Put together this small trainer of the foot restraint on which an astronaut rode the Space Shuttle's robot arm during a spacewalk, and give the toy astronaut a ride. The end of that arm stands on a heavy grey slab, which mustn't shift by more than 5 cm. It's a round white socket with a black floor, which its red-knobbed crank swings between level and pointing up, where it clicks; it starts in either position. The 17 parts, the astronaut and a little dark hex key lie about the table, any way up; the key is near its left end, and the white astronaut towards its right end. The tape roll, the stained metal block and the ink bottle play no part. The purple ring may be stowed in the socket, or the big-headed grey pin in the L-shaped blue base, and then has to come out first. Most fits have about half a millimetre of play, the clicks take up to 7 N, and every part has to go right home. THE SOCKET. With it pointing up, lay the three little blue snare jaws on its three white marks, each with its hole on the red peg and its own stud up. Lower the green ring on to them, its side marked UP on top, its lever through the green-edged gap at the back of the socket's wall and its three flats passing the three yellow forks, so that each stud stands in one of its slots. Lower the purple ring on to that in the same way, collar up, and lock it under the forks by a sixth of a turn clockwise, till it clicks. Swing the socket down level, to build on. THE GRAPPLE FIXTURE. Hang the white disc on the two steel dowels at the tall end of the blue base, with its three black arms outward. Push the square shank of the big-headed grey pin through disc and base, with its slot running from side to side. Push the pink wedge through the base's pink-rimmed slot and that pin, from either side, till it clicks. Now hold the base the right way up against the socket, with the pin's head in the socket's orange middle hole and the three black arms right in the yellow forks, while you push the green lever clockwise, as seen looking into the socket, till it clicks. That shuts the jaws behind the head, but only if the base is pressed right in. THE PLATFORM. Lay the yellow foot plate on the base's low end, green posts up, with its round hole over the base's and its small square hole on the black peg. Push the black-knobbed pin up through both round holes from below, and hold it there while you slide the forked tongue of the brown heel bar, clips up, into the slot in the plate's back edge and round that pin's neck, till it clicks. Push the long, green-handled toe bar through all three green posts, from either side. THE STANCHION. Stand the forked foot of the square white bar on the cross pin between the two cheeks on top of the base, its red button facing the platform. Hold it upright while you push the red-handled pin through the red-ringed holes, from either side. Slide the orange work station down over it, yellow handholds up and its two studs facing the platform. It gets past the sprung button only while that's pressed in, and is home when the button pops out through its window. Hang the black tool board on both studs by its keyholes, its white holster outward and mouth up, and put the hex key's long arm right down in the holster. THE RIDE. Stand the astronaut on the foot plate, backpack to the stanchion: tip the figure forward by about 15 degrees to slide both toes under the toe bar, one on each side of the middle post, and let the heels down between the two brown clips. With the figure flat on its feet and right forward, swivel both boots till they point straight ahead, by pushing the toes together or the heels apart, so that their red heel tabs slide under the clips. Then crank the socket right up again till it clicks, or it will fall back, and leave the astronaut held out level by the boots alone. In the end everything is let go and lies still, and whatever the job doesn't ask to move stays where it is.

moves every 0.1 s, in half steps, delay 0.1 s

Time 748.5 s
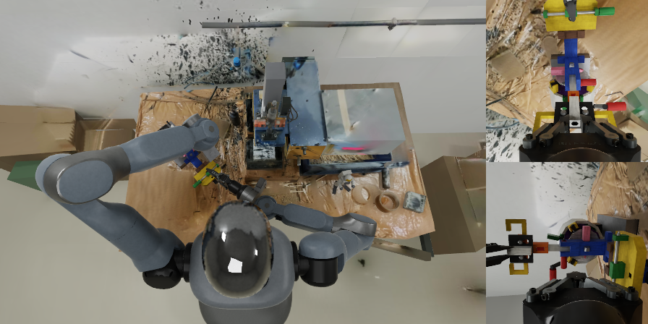C569 R461769345418513556511599493000e610759278 L443741366461584536429498429016e418625289

L500500500500500500490
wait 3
L502490502
L502478504
L502480504
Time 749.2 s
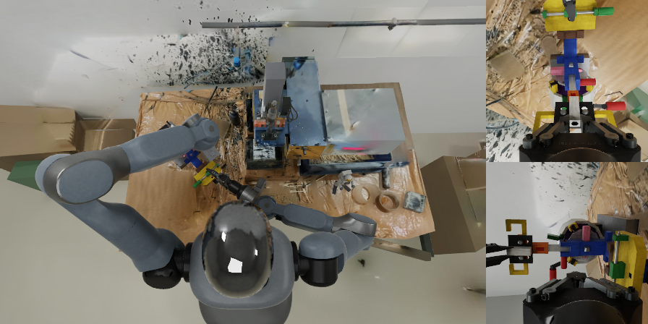C569 R461769345418513556511599493000e610759278 L443740366460585536429497429016e418625289

L504492504
hold
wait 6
L498502498500502498490
L494504498500502496490
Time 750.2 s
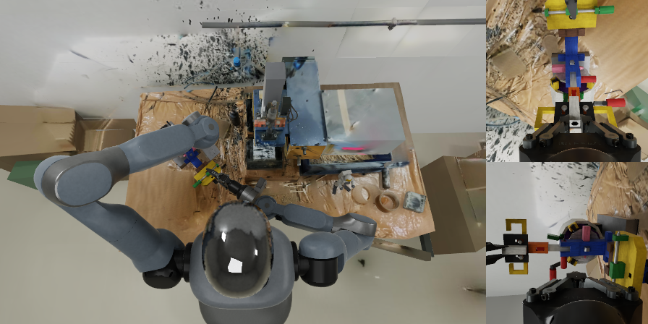C569 R461769345418513556511599493000e610759278 L443739367461585537429498429016e417625288

L490504497500502496490
L500500500500500500490
L500500500500500500490
hold
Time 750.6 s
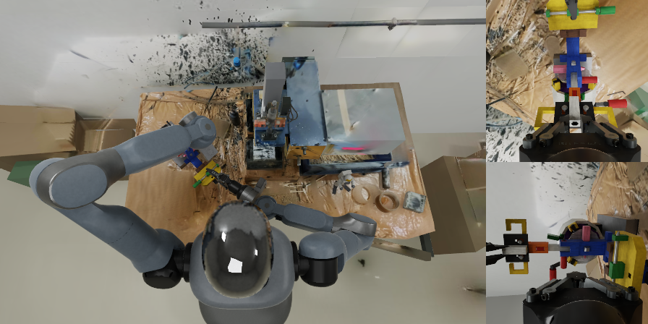C569 R461769345418513556511599493000e610759278 L443739367463585537429499430016e415625287

hold
L500504498
L502506496
L502506496
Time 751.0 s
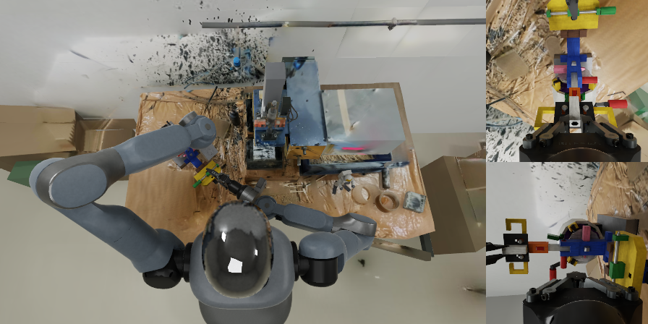C569 R461769345418513556511599493000e610759278 L443739367463585537429500430016e415625287

L502508496
L502512496
L502514496
L500500500500500500490
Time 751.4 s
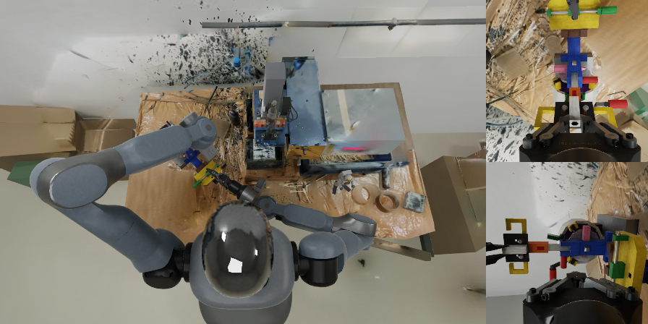C569 R461769345418513556511599493000e610759278 L443739367463585538429500430016e416625287

hold
hold
hold
L500500500
L502500500
L500500500
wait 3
L498500500496500500490
L496498500492500499490
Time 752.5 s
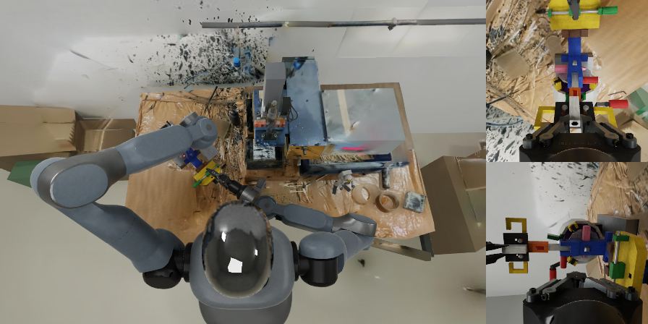C569 R461769345418513556511599493000e610759278 L444739367463585537429500430016e416625287

L496502502
L498504502
L500506498
L500506498
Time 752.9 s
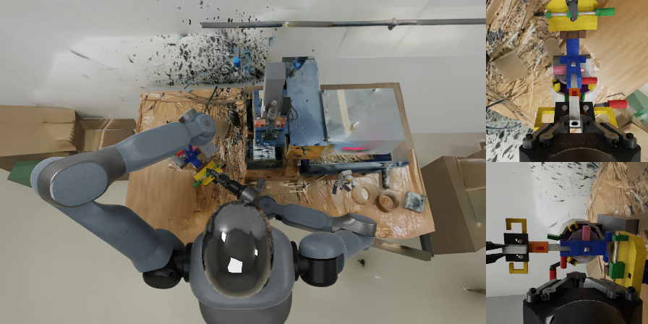C569 R461769345418513556511599493000e610759278 L443739367464586535429498430016e415626288

L500508498
L500500500
hold
L500500498
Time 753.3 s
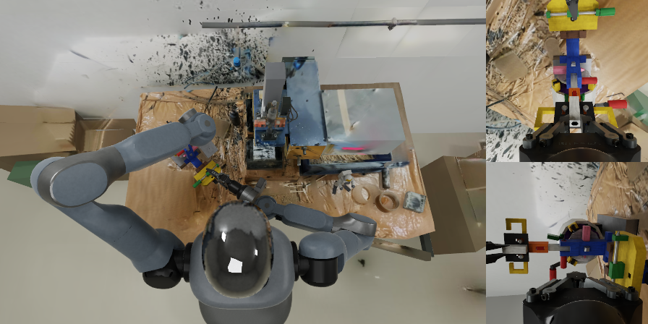C569 R461769345418513556511599493000e610759278 L443739367464586535429498430016e415626288

hold
L500498496
L498498494
L498498496
hold
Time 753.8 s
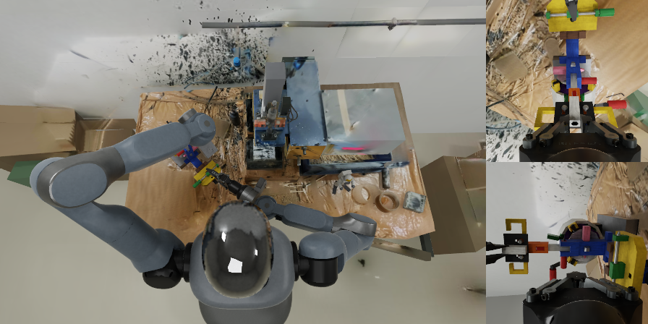C569 R461769345418513556511599493000e610759278 L443739367464586535429499430016e415626287

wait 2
L498498496
L498498494
L498500494
hold
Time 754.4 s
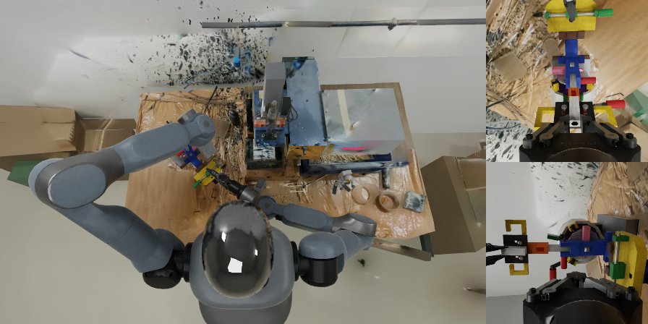C569 R461769345418513556511599493000e610759278 L443738366464586535429498430016e415626287

hold
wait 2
L498502498504500498490
L498502498506500498490
L500504498
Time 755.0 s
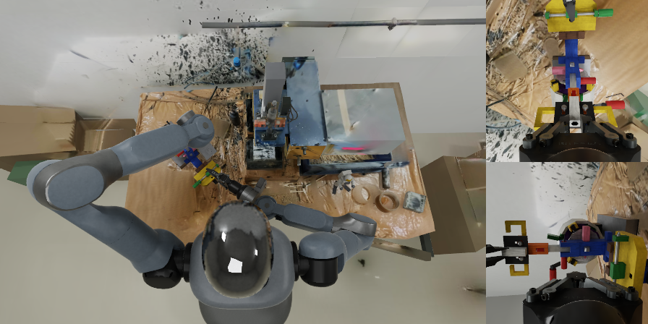C569 R461769345418513556511599493000e610759278 L443739366464586536429500430016e414626286

L500506500
L500506500
L502506500
L502508500
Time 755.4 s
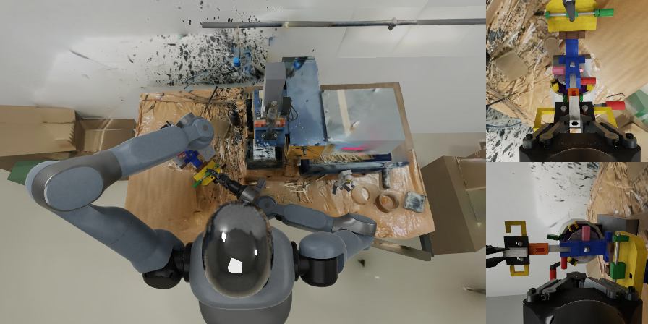C569 R461769345418513556511599493000e610759278 L442739366464586537429501430016e414626286

L502508500
L502508500
L500508500
L500510500
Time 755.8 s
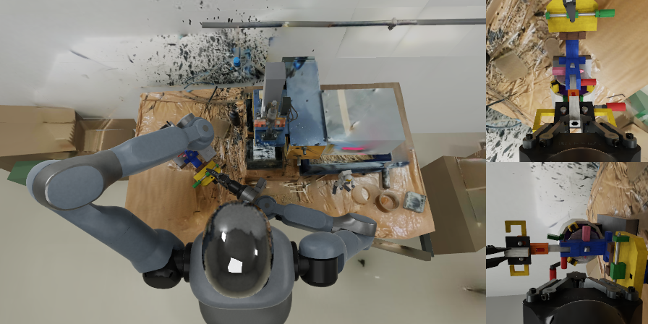C569 R461769345418513556511599493000e610759278 L443740366464586537429501430016e414626286

L500510500
L502508500
L502506500
L502506500
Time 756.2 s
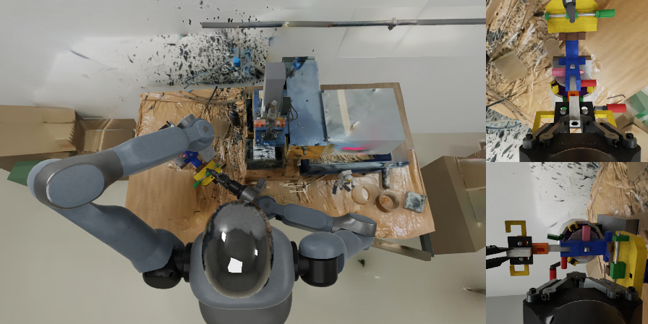C569 R461769345418513556511599493000e610759278 L443741366464586537429501430016e414626287

L502508500
L500506500
L500506498
L502506498
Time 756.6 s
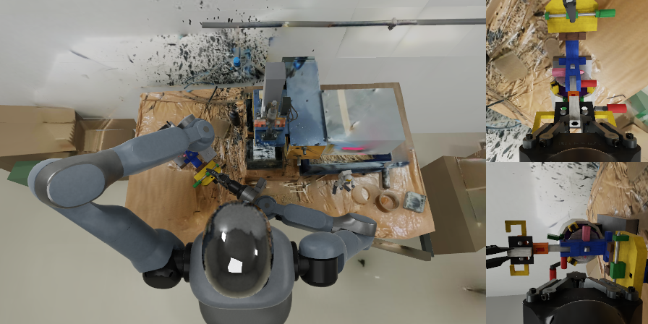C569 R461769345418513556511599493000e610759278 L443741366464586537429501430016e414626287

L502506498
L500500500
hold
hold
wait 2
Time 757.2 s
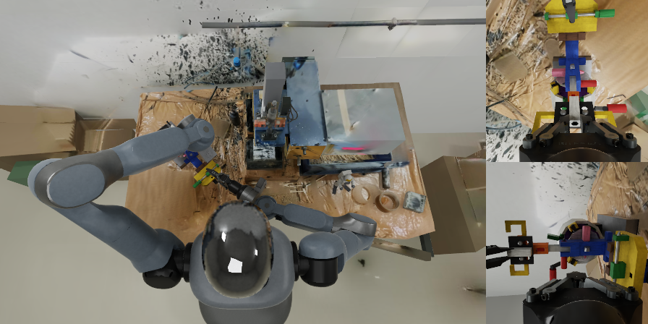C569 R461769345418513556511599493000e610759278 L443741366464586537429501430016e414626287

L502500498
hold
L504502498
L504502496
L506504496
L506504496
L506504496
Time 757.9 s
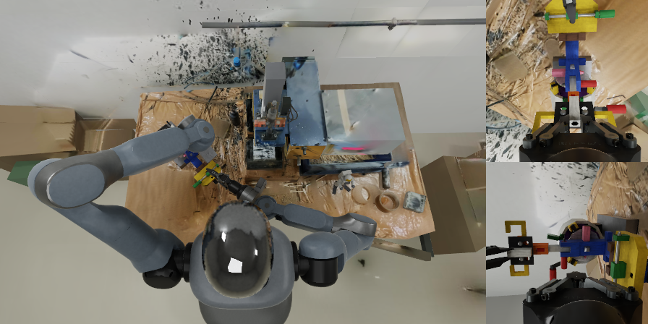C569 R461769345418513556511599493000e610759278 L443741365464586537429501430016e414626287

L506506496
L504506496
L504508498
L504508498
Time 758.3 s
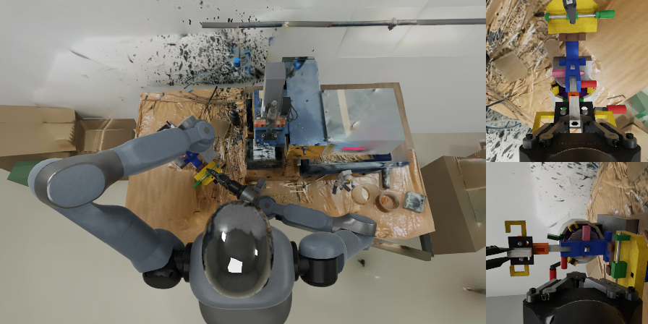C569 R461769345418513556511599493000e610759278 L443741365464586537429501429016e414626287

L504508496
L500500500
L500500500500500500490
hold
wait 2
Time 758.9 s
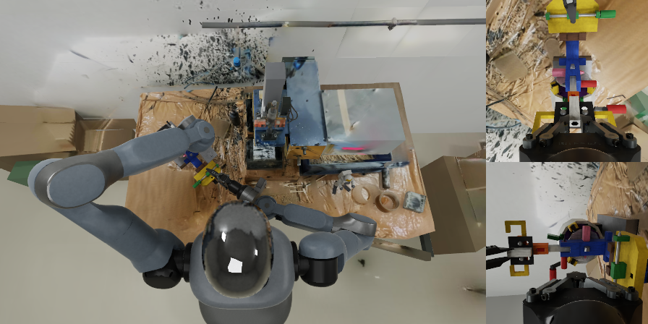C569 R461769345418513556511599493000e610759278 L443741365464586537429501429016e414626287

hold
L502502500500500500514
L502500500500500500509
L502500500500500500507
hold
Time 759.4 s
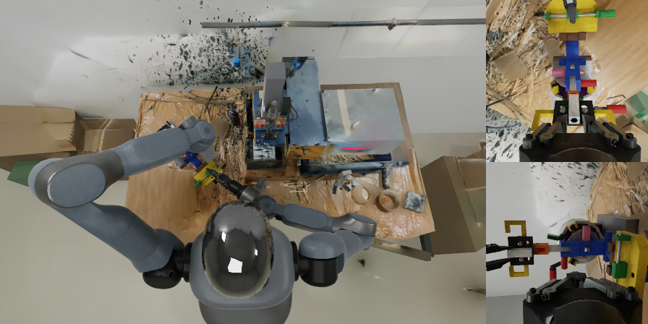C569 R461769345418513556511599493000e610759278 L443741365464586537429501429024e414626287

hold
hold
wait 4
L498476476500494496500
L498452454501486490500
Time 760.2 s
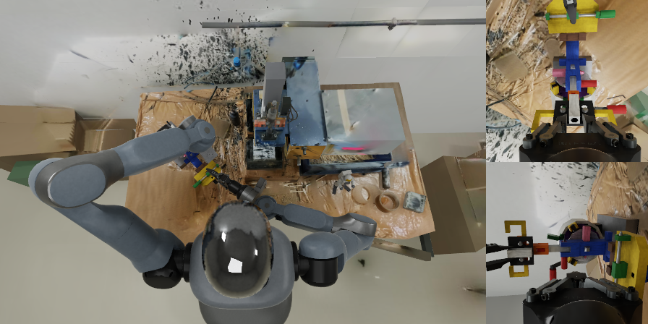C569 R461769345418513556511599493000e610759278 L443741363464586536431501428024e413626286

L500458472503492492500
L499486492
hold
hold
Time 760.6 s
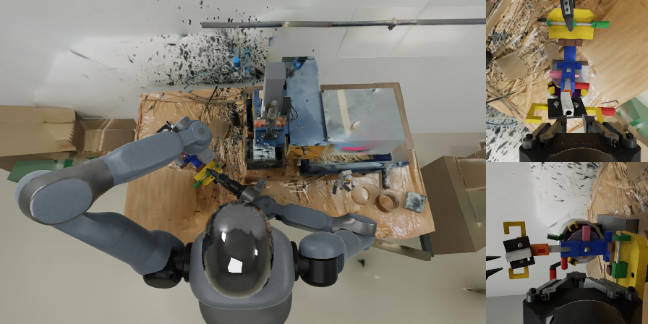C569 R461769345418513556511599493000e610759278 L443736359466587535433505425024e410625280

hold
L489502493502494498494
L481508485502488494494
L479512482501488492495
L479512484501488492500
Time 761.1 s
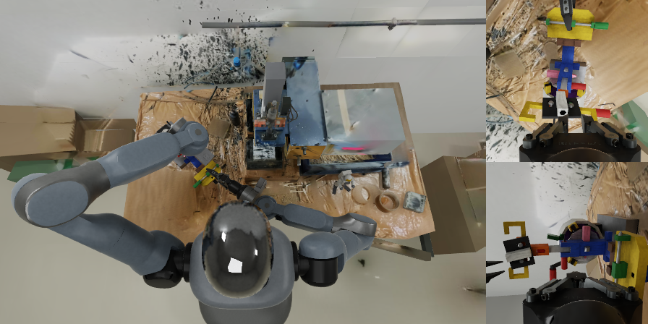C569 R461769345418513556511599493000e610759278 L441737358467588535437507422019e408626279

L481512481501488490500
L479512484501488490500e484502477
L479512486501486492500e490498477
L477512486501486492500
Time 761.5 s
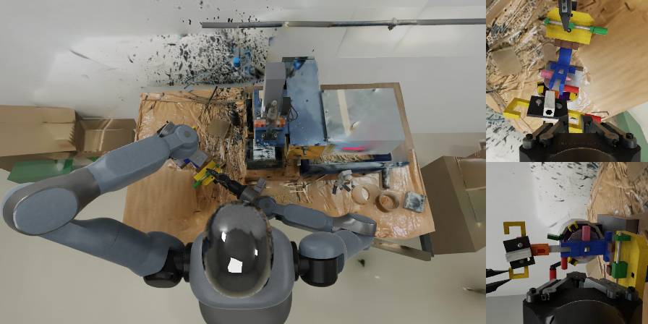C569 R461769345418513556511599493000e610759278 L436739354470590532447512416018e402628274

L477514486501488490500
L479512488501488492500
L481512487501488492500e496498478
L479514488501488490500e498496476
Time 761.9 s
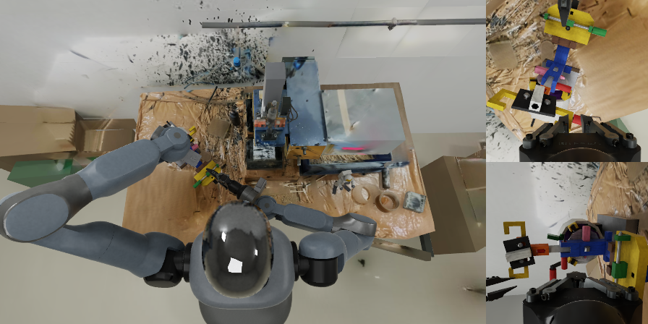C569 R461769345418513556511599493000e610759278 L432742352473591531454516413018e398630271

L475512488501486492500
L477514488501486492500
L481512489501488492500
L481514491501488492500e494500480
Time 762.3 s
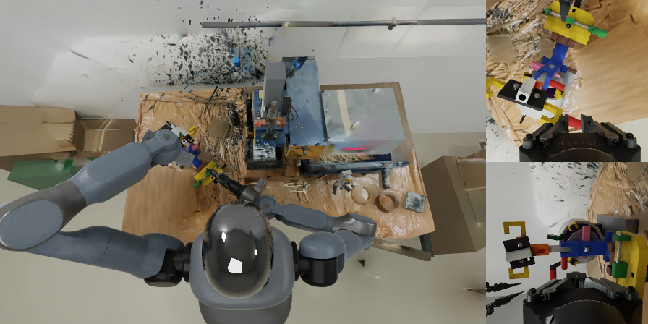C569 R461769345418513556511599493000e610759278 L427745349476593529465519409018e396630266

L479514492501488490500e500496478
L475514490501488492500
L475514490501486490500
L481514491501488492500
